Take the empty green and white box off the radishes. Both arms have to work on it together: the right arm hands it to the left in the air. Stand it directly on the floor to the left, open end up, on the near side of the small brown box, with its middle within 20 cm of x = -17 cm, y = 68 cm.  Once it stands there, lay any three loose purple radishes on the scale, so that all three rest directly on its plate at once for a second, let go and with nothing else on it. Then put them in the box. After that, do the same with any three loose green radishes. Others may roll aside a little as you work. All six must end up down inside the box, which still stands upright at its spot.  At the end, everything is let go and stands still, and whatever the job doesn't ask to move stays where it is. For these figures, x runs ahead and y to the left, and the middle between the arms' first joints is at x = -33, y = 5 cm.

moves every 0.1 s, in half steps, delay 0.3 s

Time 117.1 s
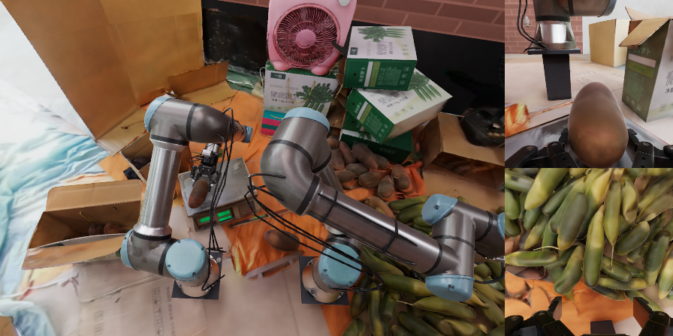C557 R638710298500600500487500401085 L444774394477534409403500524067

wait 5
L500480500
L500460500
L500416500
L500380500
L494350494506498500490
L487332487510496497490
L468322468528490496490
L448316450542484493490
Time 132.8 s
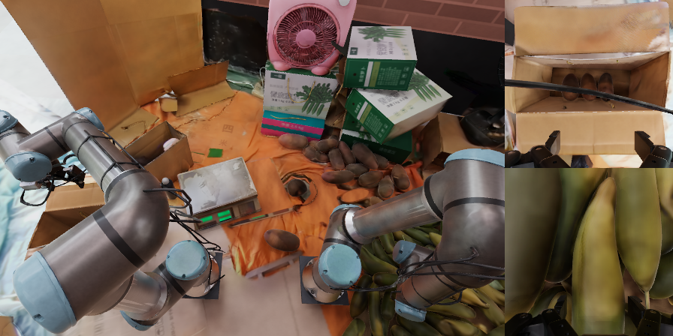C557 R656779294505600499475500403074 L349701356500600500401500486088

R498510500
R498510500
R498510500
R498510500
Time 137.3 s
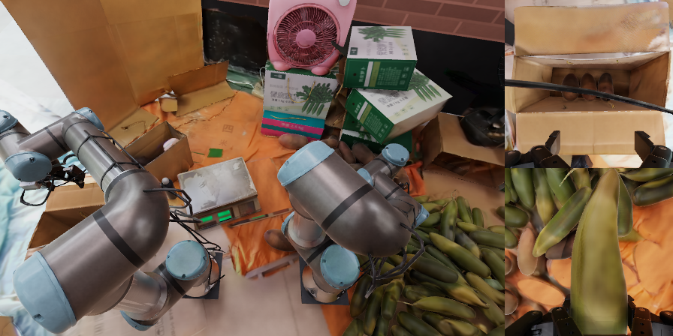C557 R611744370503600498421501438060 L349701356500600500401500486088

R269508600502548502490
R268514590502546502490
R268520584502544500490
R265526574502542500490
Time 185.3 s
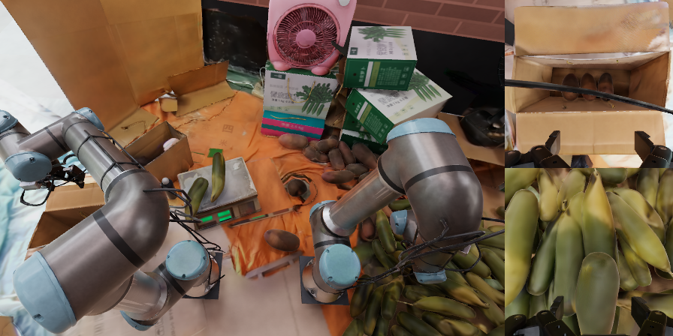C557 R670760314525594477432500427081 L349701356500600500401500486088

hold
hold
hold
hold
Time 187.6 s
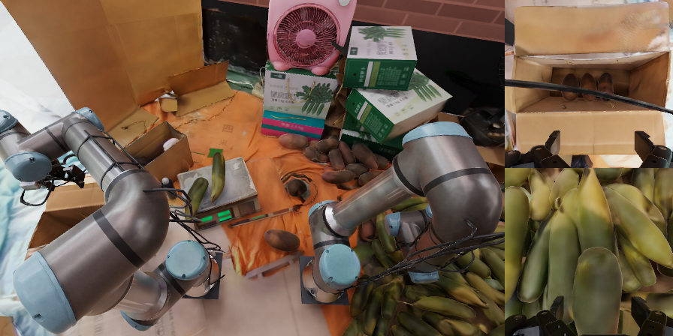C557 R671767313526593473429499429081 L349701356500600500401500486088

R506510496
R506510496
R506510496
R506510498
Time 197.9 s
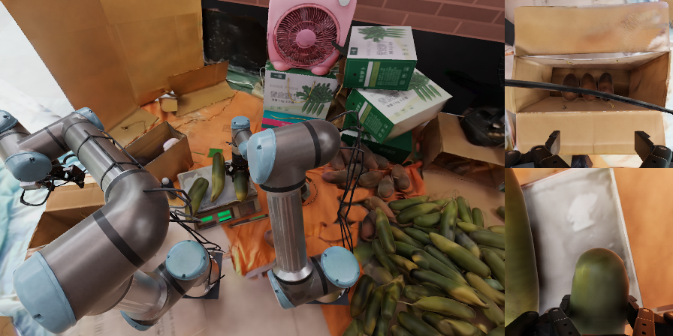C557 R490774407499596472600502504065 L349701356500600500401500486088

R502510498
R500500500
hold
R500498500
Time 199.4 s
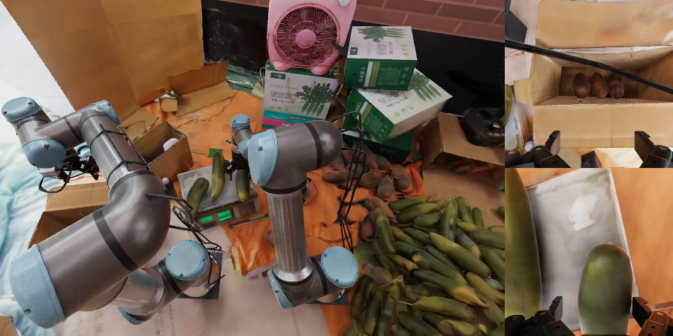C557 R490769407499596472600502504083 L361701365501600493401500486088

R658408462512500499500 L685496640468504496500
R683420454514500499500 L685500640468504496500
R697428451516500499500 L685502640468504496500
R705432450516500499500 L683514639468504496500
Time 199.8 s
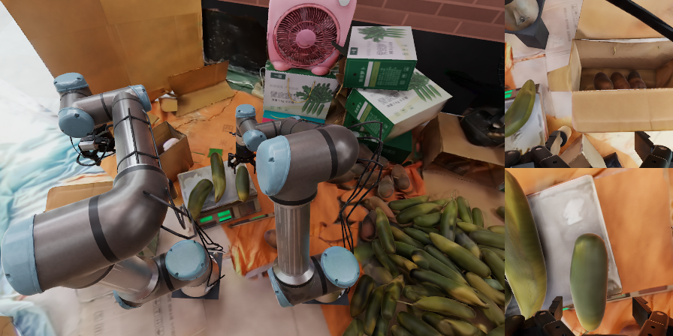C557 R497755406499597474600502504083 L382700382502598480401499487088

R709432448518500499500 L681524639466502499500
R711434448518500499500 L675540637464502497500
R711434448518500499500 L671554635464502497500
R711434448516500499500 L664572632462504497500
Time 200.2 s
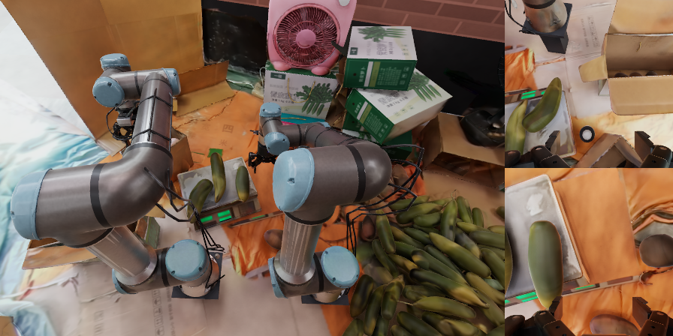C557 R520745401499598480600502505083 L404701399503594467401499489088

R709434448516500499500 L660588630460504497500
R709434446516500499500 L654606627458504497500
R709434446516500499500 L650618627458504497500
R701438447516500499500 L646630623458504495500
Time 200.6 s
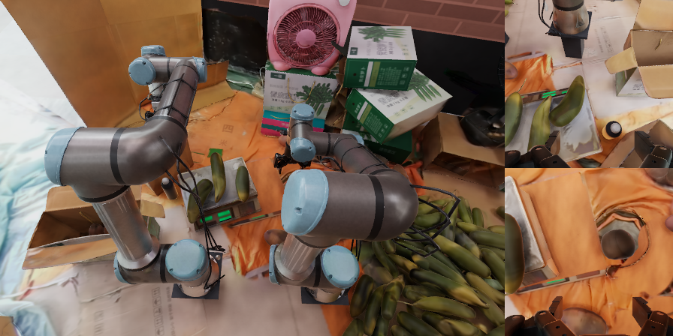C557 R545736395500599488600501505083 L424707415504588453400499490088

R695440449516500499500 L644636623458504495500
R657452458512500499500 L631642612460504495500
R626462466510500501500 L620646603462502497500
R580476476 L596652581470502498500
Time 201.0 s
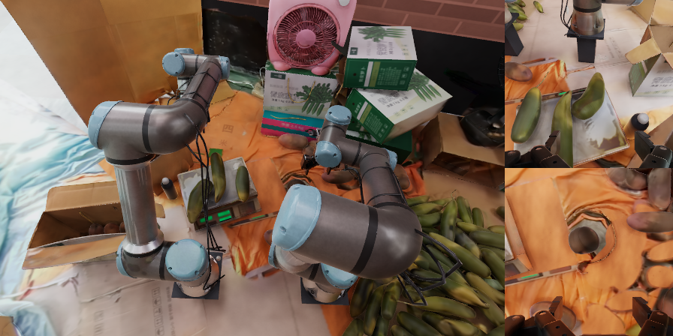C557 R570728390500600495600500505083 L442720431504579439400499492088

R549486484 L575656562476502498500
R525494490 L549660540484502499500
R512498495 L530664524490500499500
R506502498 L517644513
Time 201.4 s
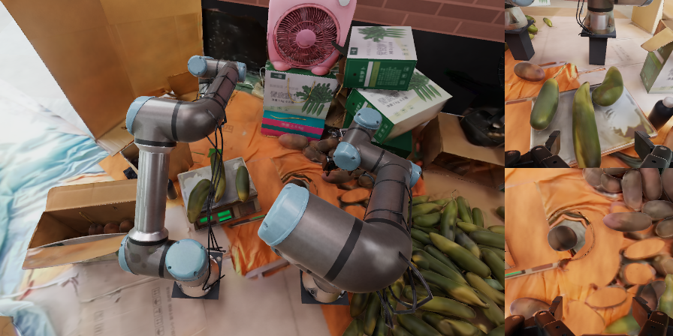C557 R586723386500600500600500505083 L456737444505568427400500493088

R502502498 L508622505
L504584504
L502554500
L502530500
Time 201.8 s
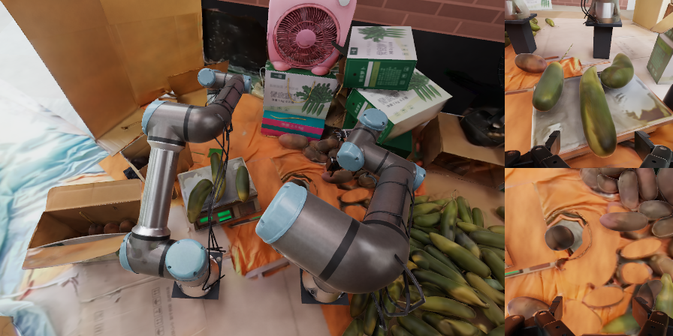C557 R589722385500600500600500505083 L461755448505564424400500494088

L502516498
L502510498
L500506498
L500504498
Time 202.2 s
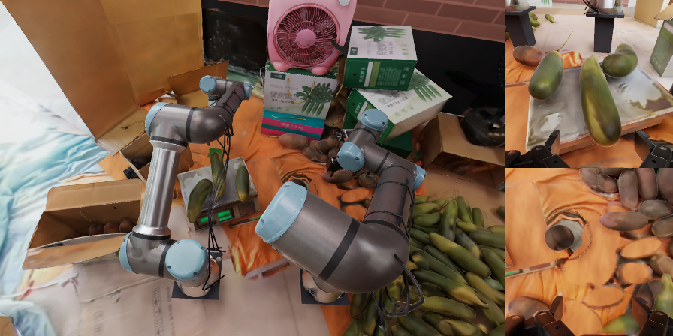C557 R589722385499600500600501505083 L461763448505564423400500494088

hold
hold
hold
hold
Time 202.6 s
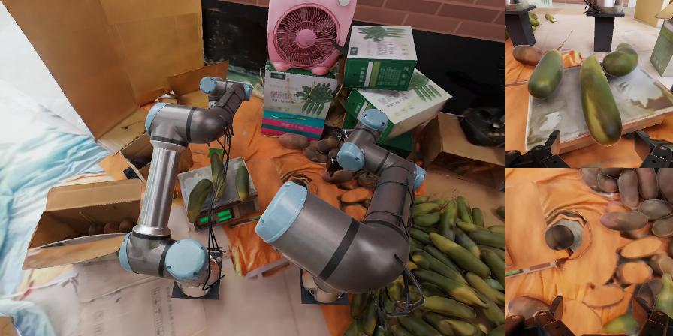C557 R589722385499600500600501505083 L461764448505564423400500494088

hold
L493502492498494500500
L485506483494488500500
L476516470486480499500
L467526458478474498500
L476542448466478497500
L485556441457482493500
L497560438459490493500
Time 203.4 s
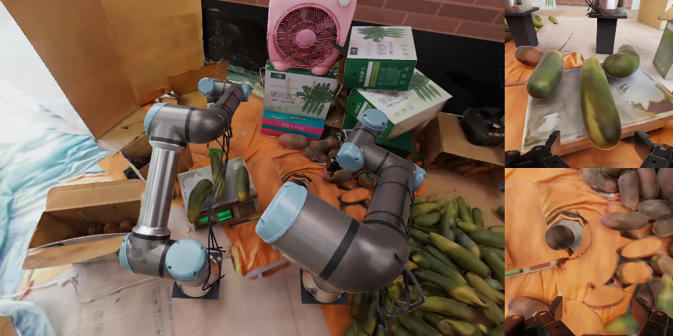C557 R589722385499600500600501505083 L460765446508562422401500490088

L503560436463494493500
L507544433474496496500
L509530433484498497500
L509518435490500499500
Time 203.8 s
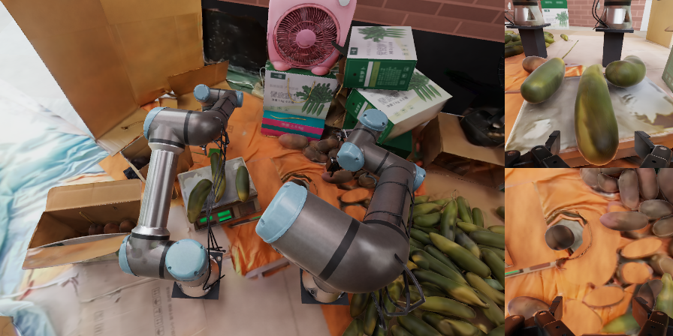C557 R589722385499600500600501505083 L458771439516549414402500482088

L512510441
L509500461
L506498475
L503496486500500500460
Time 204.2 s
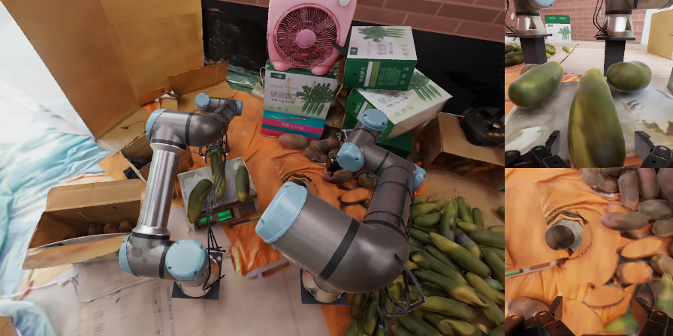C557 R589722385499600500600501505083 L459776431517541410402499481088

L502496494502500500460
L502496498502500500460
L500496500
L500496502500500500460
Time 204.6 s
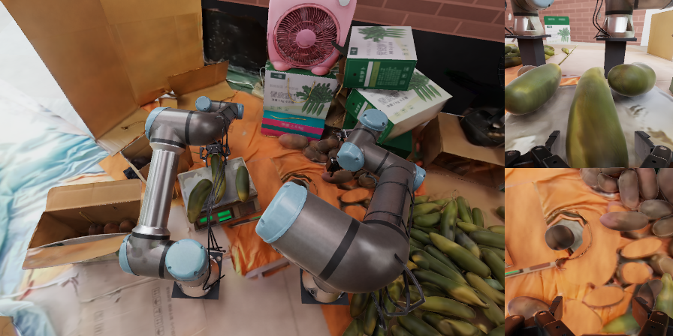C557 R589722385499600500600501505083 L460776427517540410402499481088

L498498502500500500460
L498498502500500500460
L498498502500500500460
hold
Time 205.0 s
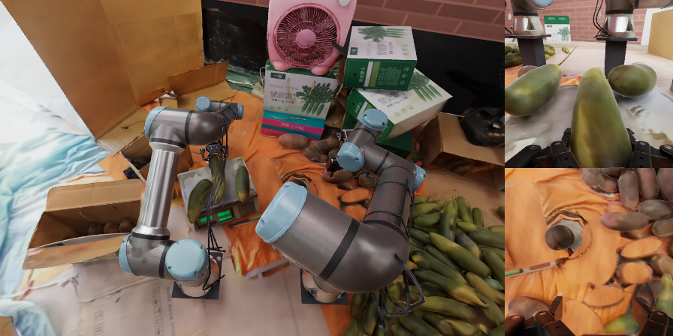C557 R589722385499600500600501505083 L460776426517541410402500481062

hold
hold
hold
hold
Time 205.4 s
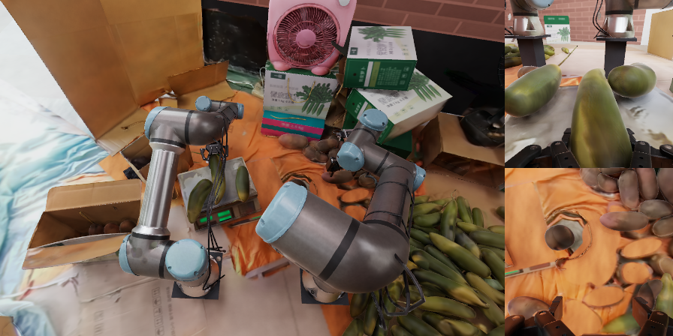C557 R589722385499600500600501505083 L460775427517541410402500481062

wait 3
L502484500
L502466500
L502424500
L502384500
L498352496502498500490
L496332494504498500490
L487316485514496499490
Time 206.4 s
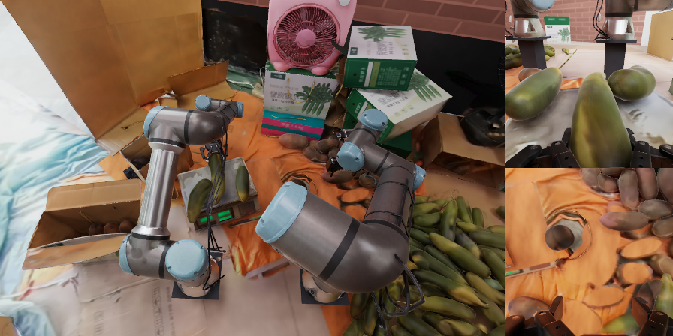C557 R589722385499600500600501505083 L460772427517541410402500481061

L478306476522494496490
L468298468530494496490
L461292461536492493490
L456292455540492493490
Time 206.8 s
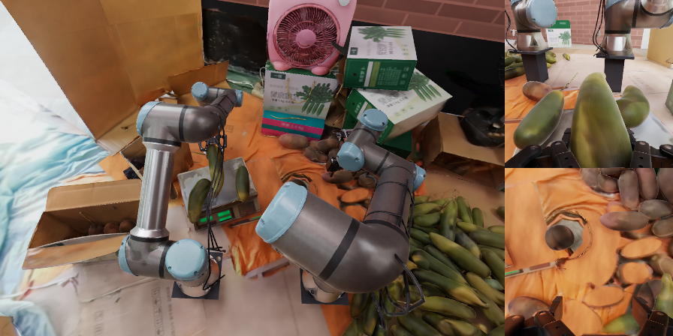C557 R589722385499600500600501505083 L459753426518543411402501481061

L452292451544490493490
L447300442546490493490
L443308434550488492490
L434324419554488492490
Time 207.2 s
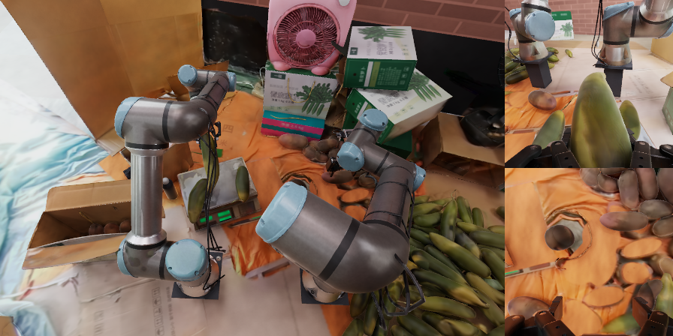C557 R589722385499600500600501505083 L455729423522554419403506478061

L427338405557488490490
L417358388563486489490
L410374374567486489490
L403390359571484489490
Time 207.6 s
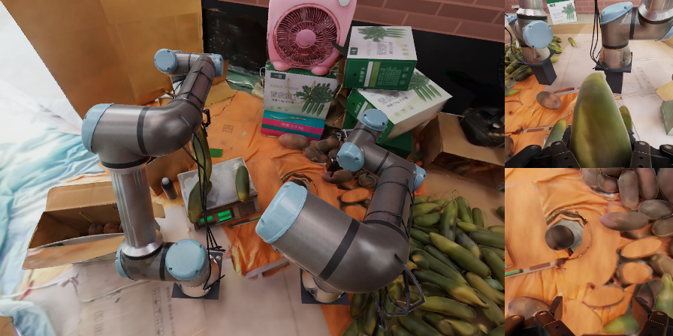C557 R589722385499600500600501505083 L448706415527568432404514475061

L398404347573484488490
L394412340575482488490
L391418336577482486490
L387422336577482488490
